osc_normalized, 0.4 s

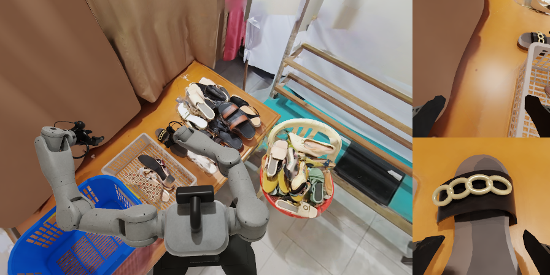R 568 182 39, 39 47 -80, 76 -65 -1, 81. L 467 511 300, 51 -28 -81, -48 -88 -1, 82. Camera -119 -45 1349, 46 0 -89, -4 -100 -2

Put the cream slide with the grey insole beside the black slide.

[0.000, -0.287, 0.436, 0.062, -0.068, -0.045, -1.00, 0.000, 0.000, 0.000, 0.000, 0.000, 0.000, -1.00]
